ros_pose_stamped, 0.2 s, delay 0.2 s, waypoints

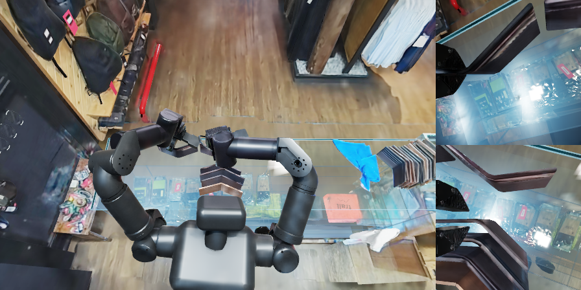R 396 25 123, 0 1 -100, -92 -39 -1, 20. L 457 264 97, 7 21 -98, -96 30 -1, 5. Camera -107 -5 1174, 49 3 -87, 9 -100 2
right_pose: {position: {x: 0.3964, y: 0.0253, z: 0.1232}, orientation: {x: -0.835, y: 0.551, z: 0.002, w: 0.007}}
right_gripper: {position: 0.0204}
left_pose: {position: {x: 0.4571, y: 0.2635, z: 0.0972}, orientation: {x: -0.590, y: 0.800, z: 0.063, w: 0.091}}
left_gripper: {position: 0.0050}

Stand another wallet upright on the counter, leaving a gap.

right_pose: {position: {x: 0.3937, y: 0.0261, z: 0.1214}, orientation: {x: -0.839, y: 0.544, z: 0.002, w: 0.003}}
right_gripper: {position: 0.0203}
left_pose: {position: {x: 0.4569, y: 0.2647, z: 0.0933}, orientation: {x: -0.594, y: 0.797, z: 0.067, w: 0.089}}
left_gripper: {position: 0.0000}
